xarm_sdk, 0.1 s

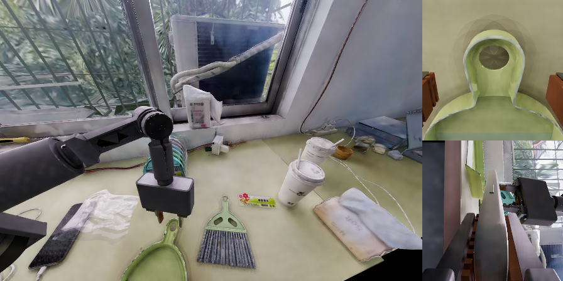R 243 -39 25, 70 71 7, -5 -5 100, 10. L 505 118 57, -23 4 -97, -16 -99 0, 57. Base. Camera 358 2 458, 81 -1 -59, -1 -100 1
right.set_servo_cartesian([242.5, -39.3, 24.8, 86.2, 0.1, 135.3])
right.set_gripper_position(124)
left.set_servo_cartesian([504.8, 118.1, 56.5, -179.9, 13.2, -9.4])
left.set_gripper_position(706)
base.move(0.0, 0.0, 0.0)

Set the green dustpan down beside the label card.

right.set_servo_cartesian([242.7, -39.1, 24.9, 86.3, 0.1, 135.4])
right.set_gripper_position(0)
left.set_servo_cartesian([499.2, 117.2, 39.9, -180.1, 13.7, -9.0])
left.set_gripper_position(704)
